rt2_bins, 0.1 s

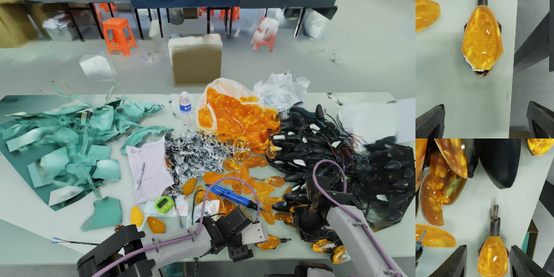R 155 -250 105, 5 3 -100, -99 -12 -5, 32. L 125 -68 82, 7 -58 -81, -99 -13 1, 64. Camera -62 75 827, 67 -2 -74, -2 -100 0

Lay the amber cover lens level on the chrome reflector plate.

1 128 128 128 128 128 128 163 128 128 128 128 128 128 74
